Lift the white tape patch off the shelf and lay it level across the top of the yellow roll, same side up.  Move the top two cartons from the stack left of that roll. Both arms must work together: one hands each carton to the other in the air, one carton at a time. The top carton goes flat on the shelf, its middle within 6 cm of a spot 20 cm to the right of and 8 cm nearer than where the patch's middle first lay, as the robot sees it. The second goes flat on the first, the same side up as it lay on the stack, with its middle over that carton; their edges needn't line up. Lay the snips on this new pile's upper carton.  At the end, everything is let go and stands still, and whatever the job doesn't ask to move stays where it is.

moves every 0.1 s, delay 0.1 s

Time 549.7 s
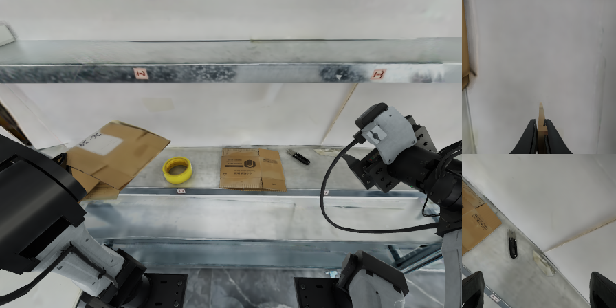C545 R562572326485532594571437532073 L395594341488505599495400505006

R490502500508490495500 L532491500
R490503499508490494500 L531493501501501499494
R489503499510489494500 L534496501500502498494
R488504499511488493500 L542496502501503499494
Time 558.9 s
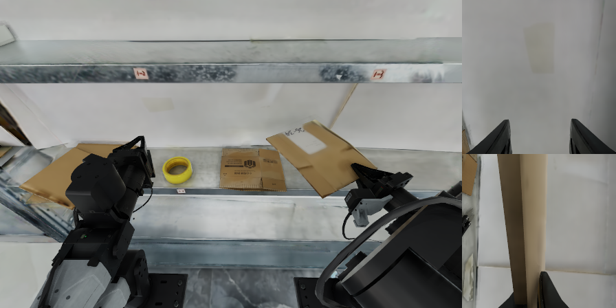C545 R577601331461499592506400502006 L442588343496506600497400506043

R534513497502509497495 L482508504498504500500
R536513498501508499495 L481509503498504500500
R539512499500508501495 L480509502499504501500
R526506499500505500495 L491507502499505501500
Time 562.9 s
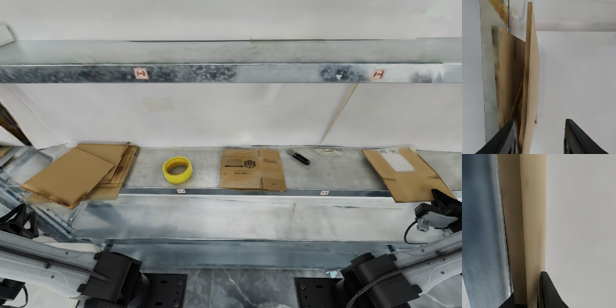C545 R656637338501497600501400497006 L355629322479507597493400506035

R498508505 L493506508
R498509505 L494506509
R498510505 L493507509
R498510504 L493506508
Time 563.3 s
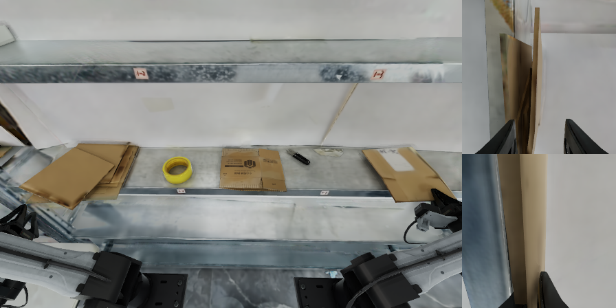C545 R656638338501497600501400497006 L354631324480507598493400506035

R498509504 L495503507
R498507504 L496501506
R498507504 L497500506
R498507504 L497500505
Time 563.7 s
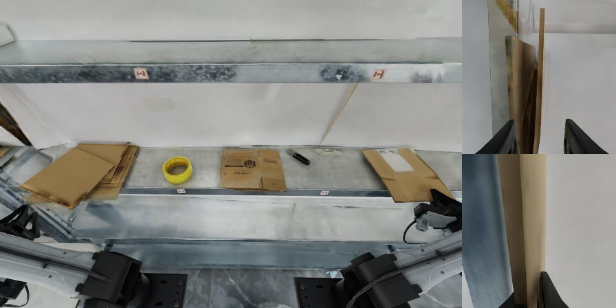C545 R656638339501497600501400497006 L353632324480507598492400506035

R498506503 L497500505
R499504501 L497500505
L498501504
L499500502
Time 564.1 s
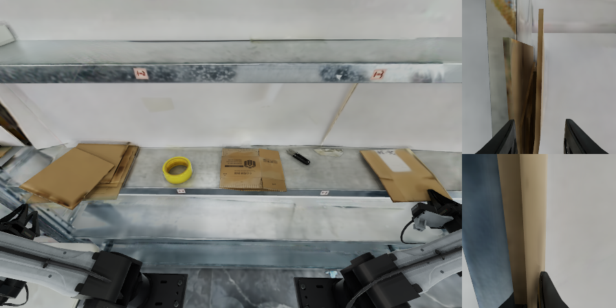C545 R655640339501498600503400498006 L353632325481507598494400506035

hold
hold
hold
R500500500500500500540
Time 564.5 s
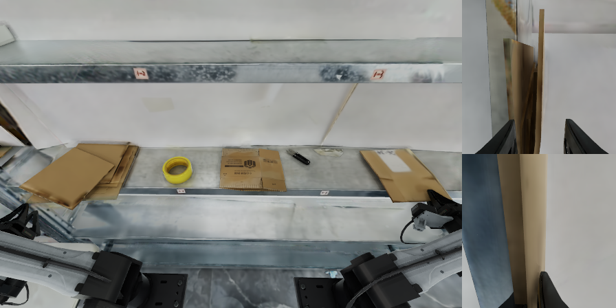C545 R655640339501498600503400498006 L353632325480507598493400505035

R500500500500500500540
R500500500500500500526
hold
hold
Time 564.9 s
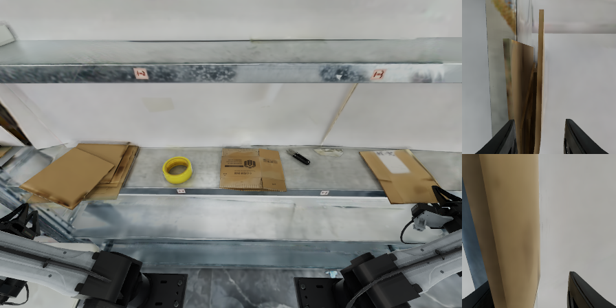C545 R655640339501498600503400498046 L353632325480507598493400505035

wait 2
R501499499 L502500506500501500490
R502499497500501500500 L505500513500502500490
R508498489500504500500 L511500522500505500495
R513498482500506500500 L514501524500507499500
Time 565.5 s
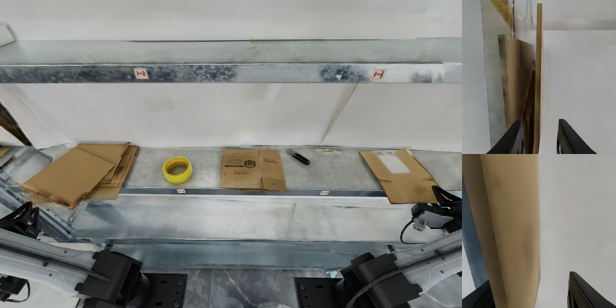C545 R655640339501498600503400498046 L354631329483506598495400506026

R514498480500506500500 L514501522500507499500
R515498477500507500500 L512501517500505499500
R514498479500506500500 L510501513500504499500
R512498481500505500500 L508502510500503499500
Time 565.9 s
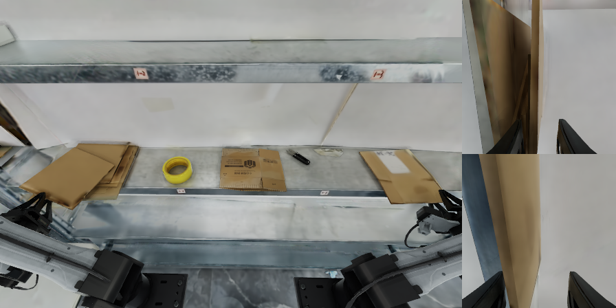C545 R659640334507498600503400498046 L359631336491506599495400506026

R510498483500505500500 L507502508500503499500
R509497485501504499500 L506502507
R508497486501504499500 L506502506500502498500
R508498487500504500500 L505502506
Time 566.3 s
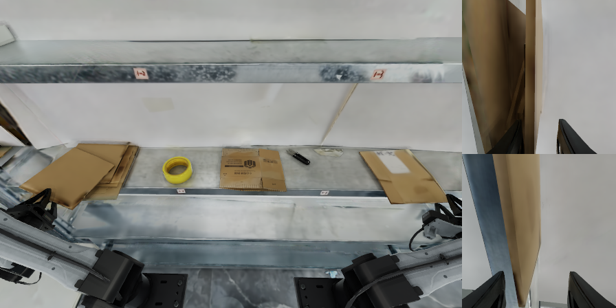C545 R661640331510498599502400497046 L361631339494506600496400506026

R508499486500504501500 L505503506499502498500
R507499488500504501500 L505503505
R506498490 L503502502
R504498492
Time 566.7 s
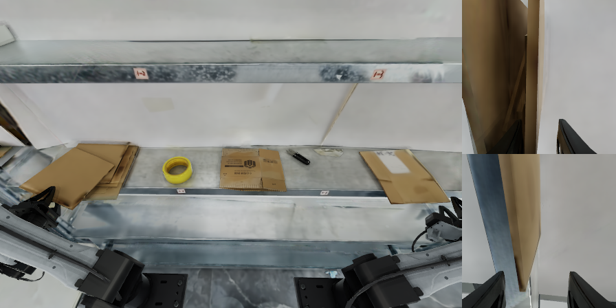C545 R662640329512498599503400498046 L362631341496507600494400506026

R503498493
R503498493
R503498493
R502498494
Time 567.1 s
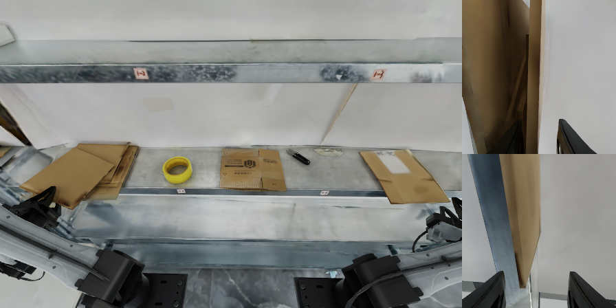C545 R663640328514498599503400498046 L362632341496507600494400507026

R501498497
R500498499
hold
hold
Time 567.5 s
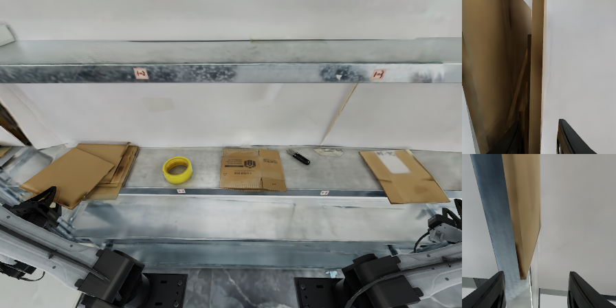C545 R663640327514498599503400498046 L362632341496507600494400507026

L500499499500500500474
L500499499500500500474
L500499500501500500492
R500498500 L501500500500500500494
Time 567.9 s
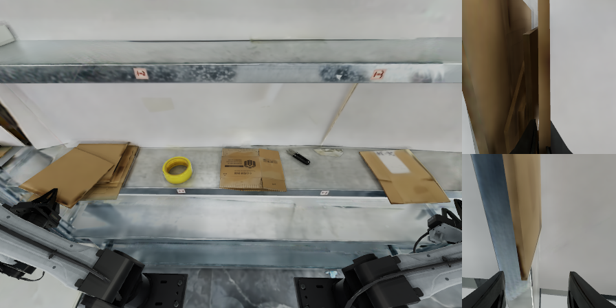C545 R663640327514498599503400498046 L362632341496507600495400507007

R500498500 L501500500500500499494
R500498500 L501501500500500499494
R500498500
R501498500
R501498500
R501498500
R501498500
R501498500
R501498500
R501498500
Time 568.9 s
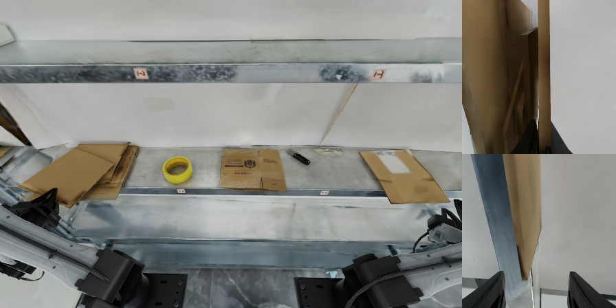C545 R663640327514498599504400497046 L362631341496507600495400506006

R501498500 L501493497501500500494
R500498500 L501485494
R500498500 L500477492503500500494
L498470490504501501494
L504461491503499502494
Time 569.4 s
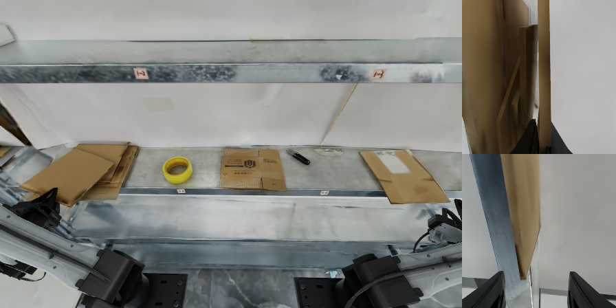C545 R663640327514498599503400497046 L364628339494506600491401505006

L512454494502497503494
L514455498502497505494
L515458500502495505494
L518462501501493503494
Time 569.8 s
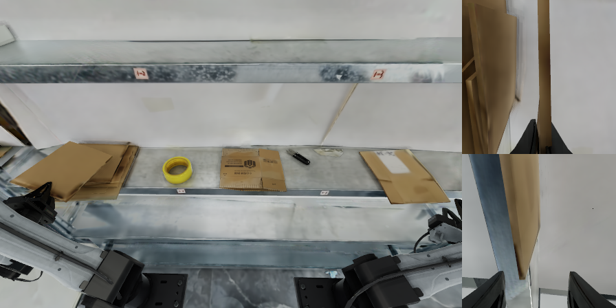C545 R663640327514498599503400497046 L369617337492505600492400504006

L521459503501492503494
L522458505501491504494
L523460505501490505494
L520466504501490504494
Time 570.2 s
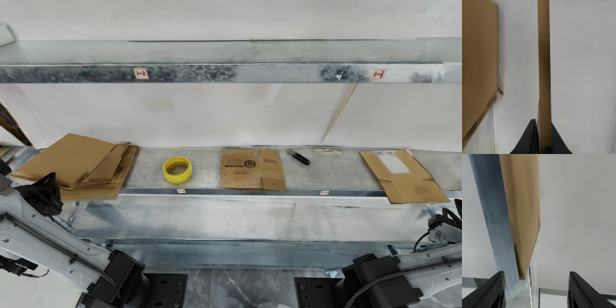C545 R663640327514498599503400497046 L380607338485506599491401504006

L521468503501489505494
L523470503502488504494
L517474503502490504494
R487494498500497500500 L513477502502490504494
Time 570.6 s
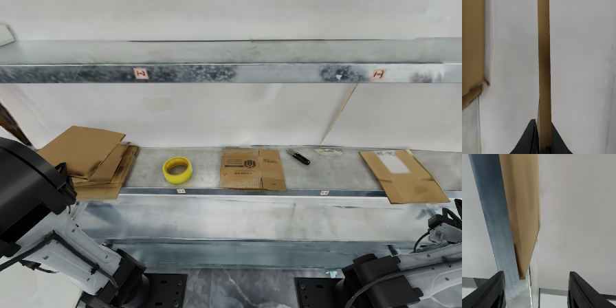C545 R663640327514498599503400497046 L391599339478505597492400504006

R473488495499494500500 L512482502502490503494
R463483493499492500500 L517481503502490504494
R471486496500492498500 L509483502502492504494
R469489500500491498500 L508483501502492504494
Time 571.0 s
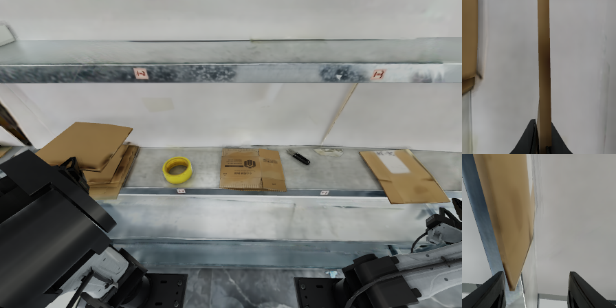C545 R655634325511498599504400498046 L398596340472506596493400504006

R464490503500491500500 L511485501501492503494
R457486505500490499500 L518484502502492503494
R468489505500491499500 L509482501503493504494
R467490507500491499500 L508484499503492503494
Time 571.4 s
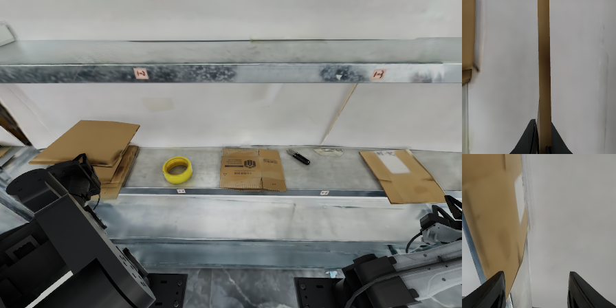C545 R645629325505499600505400498046 L405593340468506595494400504006

R462489511500489499500 L512487499501493502494
R454487514500488499500 L520483499502494503494
R465490511500490498500 L511482499503494504494
R465491511500490499500 L511483497504493504494
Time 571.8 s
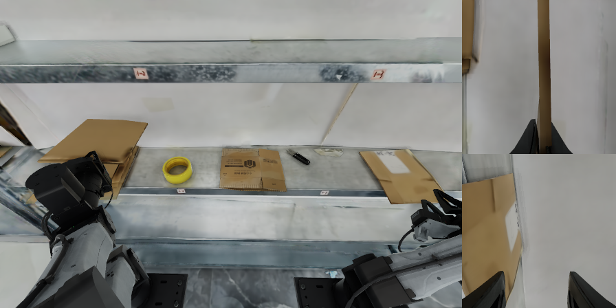C545 R634624327498499600505400499046 L412592341467506594494400504006

R462490511500489499500 L515487497502494502494
R455487513501488499500 L521487496502495502494
R466490510501490497500 L511483496504494503494
R465492510500490500500 L509484495505494502494
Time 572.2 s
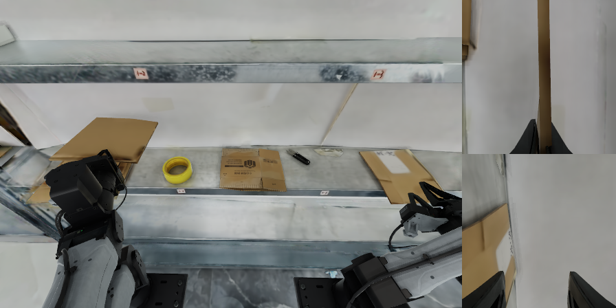C545 R623620330489499599506400500046 L421590340466506594495400504006

R461490510500489501500 L512488495503494501494
R454486512501487498500 L518488495503496501494
R466492509501490499500 L509487495503495501494
R465492508501490500500 L507487494504495501494
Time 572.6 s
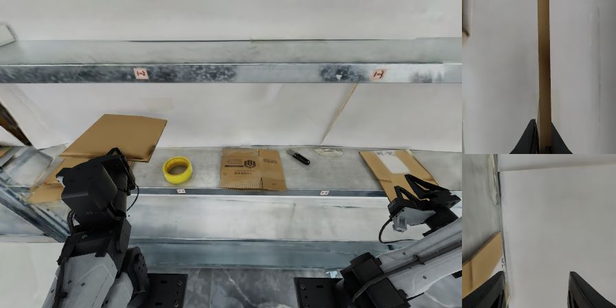C545 R612615333481499598504400500046 L428590340467505594496400504006

R461492507500489502500 L511488494504496501494
R455488508500487502500 L518487494504498500494
R466491506500490502500 L509490494503496500494
R466492505500489501500 L507490493503496500494
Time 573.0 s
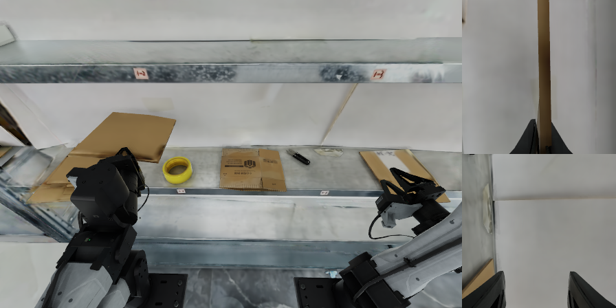C545 R601611335472499596503400500046 L434589339469504595497400503006

R461492505499488503500 L511490493503497500494
R454488505500486501500 L518491493502499500494
R466492504501489500500 L509492494502497500494
R466493502500489501500 L507491493502497499494
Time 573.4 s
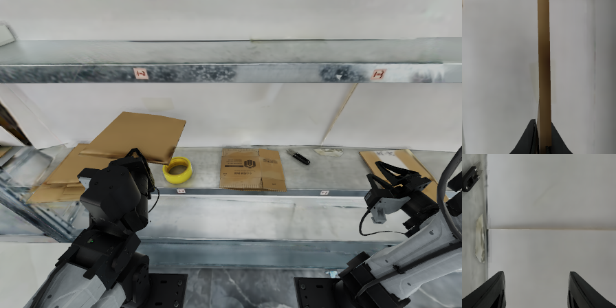C545 R591606336463499593502400500046 L441589338473504596498400503006

R461493501499488503500 L511491492503498499494
R454488500500486503500 L519490492503501499494
R467493500499489503500 L511490493503499499494
R467494499497488506500 L511491493502498499494
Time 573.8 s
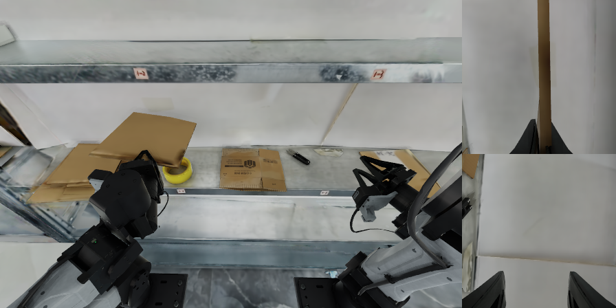C545 R580602336454498589501400498046 L448589336477503597498400503006

R463491498498487504500 L516492493502500499494
R456488496499485503500 L523493493502502499494
R467494497498488504500 L513493494
R468495495497488505500 L514495493500500499494
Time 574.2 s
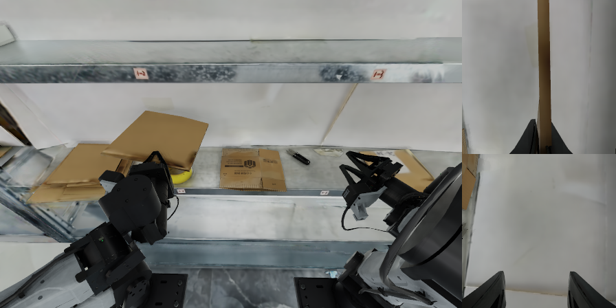C545 R569597336443497582499400497046 L456588334483502598498400502006

R464494494496486506500 L521495492500503499494
R457489492496484505500 L529493492501506498494
R469494494496488505500 L519491494502503498494
R470493494497488503500 L520490494501503498494
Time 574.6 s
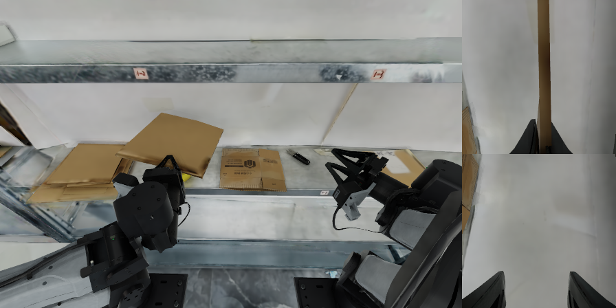C545 R558593333433497574501400497046 L464589331491503600499400503006

R466493493496487504500 L527489493501505498494
R459488492498486503500 L536488493501507498494
R473492496497491503500 L525485495502504497494
R475496498495493504500 L526484495502505497494
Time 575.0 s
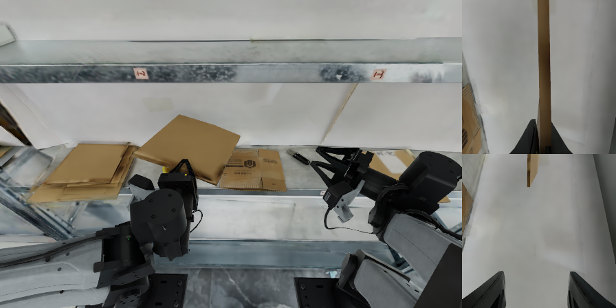C545 R545589330422496563502400495046 L474589329500503600500400503006

R472496500495493504500 L532482494502506496494
R466493500496491503500 L542483493501509498494
R479496502495495503500 L530484496501506498494
R484498511496499502500 L530484496501506497494
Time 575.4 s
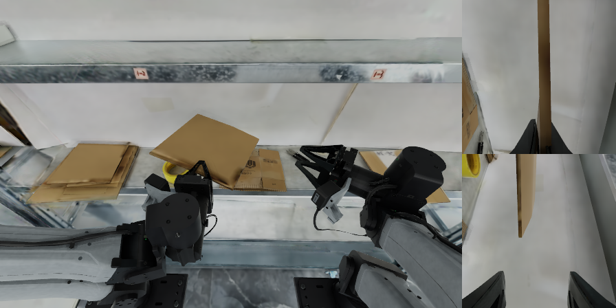C545 R536587328417495555504400497046 L485589327509503600501400503006

R484498517497501502500 L533484495501507497494
R483497519498501501500 L538483494501508496494
R487498520497503501500 L534486495501508497494
R493496517498503501500 L525486496501506497494
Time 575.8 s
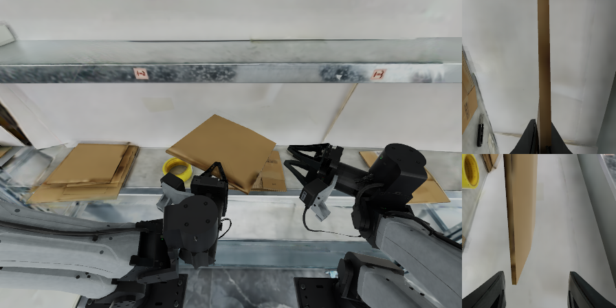C545 R531588330416496554504400499046 L493588325515503599502400503006

R492495517 L516486498501504496494
R490495517 L512486499501503496494
R489495517 L510486499501502496494
R491495516 L510486499501502496494
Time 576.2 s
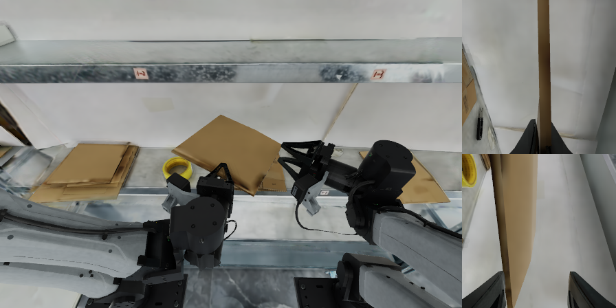C545 R528588333416495555505400499046 L494588325516503599502400503006

R491495515 L510486500501502496494
R491495513 L510486500501502496494
R491495513 L508490499501502498494
R491496513 L505495499
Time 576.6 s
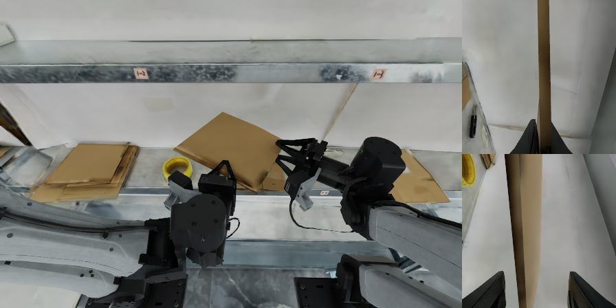C545 R525588336417496555505400499046 L496585324517502599498400502006

R493495512 L503498500
R496496510 L501498500
R497495508
R496496507
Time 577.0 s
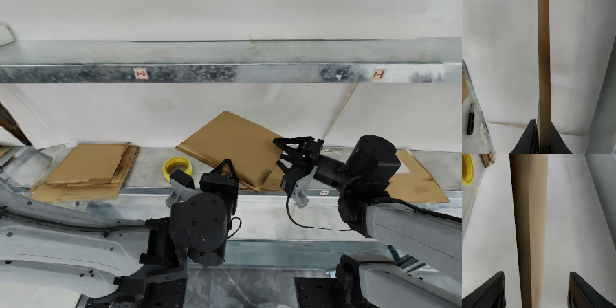C545 R525588337417496556505400499046 L497585324518502598499400502006

R496496507
R496496507
R498497505
R498498503
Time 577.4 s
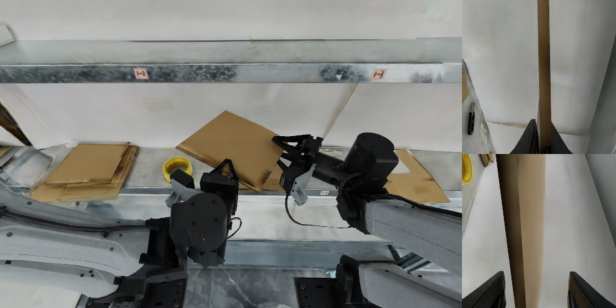C545 R524587338417496556505400500046 L497585324518502598499400502006

R499499501
hold
hold
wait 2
R500500500500500500460
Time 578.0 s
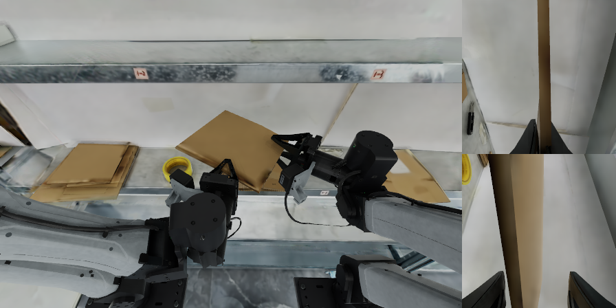C545 R524587338417496556505400500046 L497585324518502598499400502006

R500500500500500500460
R500500500500500500477
R500500500500500500494
R500500500500500500495
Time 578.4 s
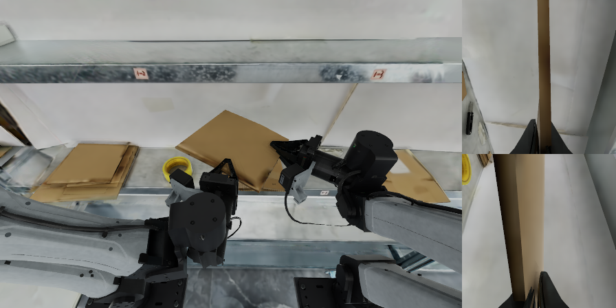C545 R524587338417496556505400500006 L497584324518501598498400502013

R500500500500500500495
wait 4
L500501500500500500538
L500501500500500500538
L500501500500500500524
hold
hold
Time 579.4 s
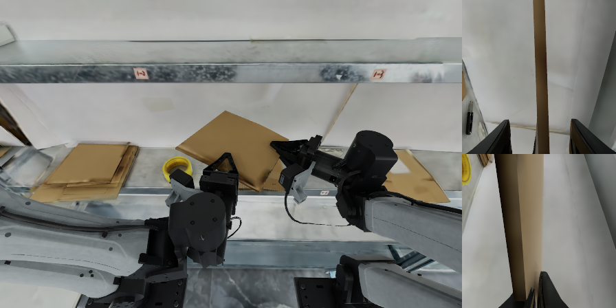C545 R524587338417496556505400500006 L497584324518501598498400502043

hold
L490501493
L479501485
R514505499500503499495 L473502482
R529510498500506499495 L470505484500497501500
R539515496500508499495 L471507487500496502500
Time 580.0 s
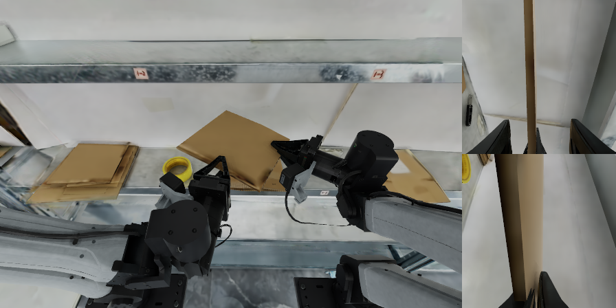C545 R528587340420496560505400499006 L492583319523501597497400502043

R527516491499504499495 L477508492500495502500
R524518487499502499495 L477508503500494502500
R529519486499503499495 L476509512500494503500
R535522485499505499495 L474509518500494502500
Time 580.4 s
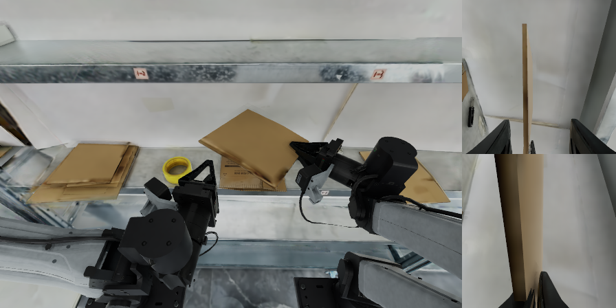C545 R540589340426496567505400499006 L485583318519501598497400501043

R522519486 L483507514500497502500
R521521485498502499495 L487509514501499503500
R527522485498504499495 L485509517501499503500
R534524485498507499495 L481509521501498503500
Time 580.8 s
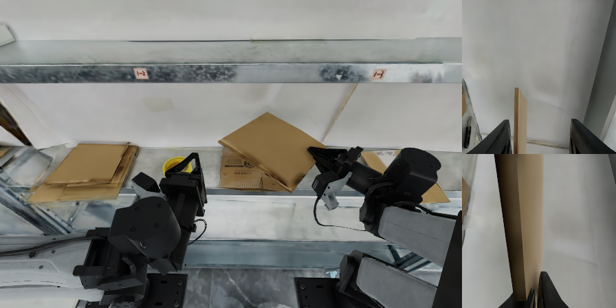C545 R551593338432497574504400499006 L478582324512499599494400500043

R521520487498503500495 L490509514500501503500
R519519486499504500495 L492509512500502503500
R524521486499506500495 L489510514500501503500
R532524487499509500495 L482509517500499503500
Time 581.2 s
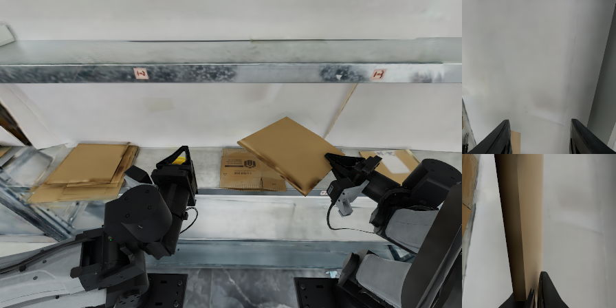C545 R562597336441498580504400500006 L472582329508498600494400498043

R520519488500505500495 L490510512499501503500
R519518489500506500495 L491509510499503502500
R524519489501508500495 L488509511499502502500
R531523489500512500495 L482508513500500501500
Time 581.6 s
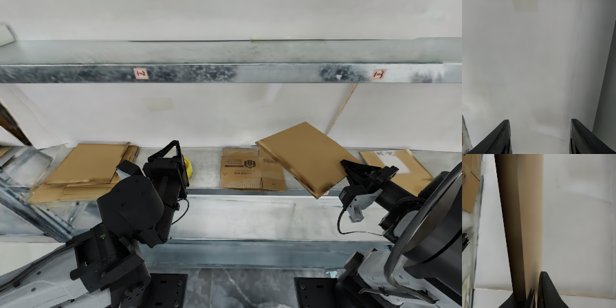C545 R575602335452498588502400499006 L464582334504497600496400497043

R518519490499507502495 L491509509
R518516491499507501495 L492510508498503502500
R524515492500508500495 L488510508498502501500
R534516493500510499495 L481508509499500500500
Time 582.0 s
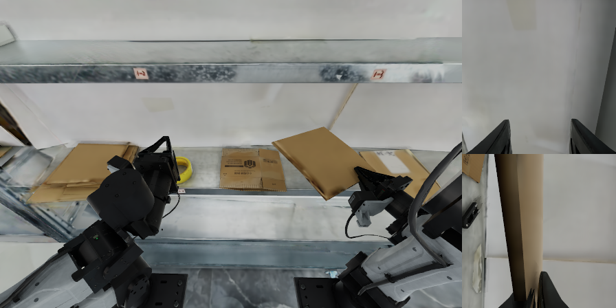C545 R583607334461499592505400501006 L460582337501498600497400498043

R525509495501507499495 L490507506
R526507496502506497495 L490508506498502500500
R531509495501506499495 L487509506
R539512495500508502495 L480507507498500499500
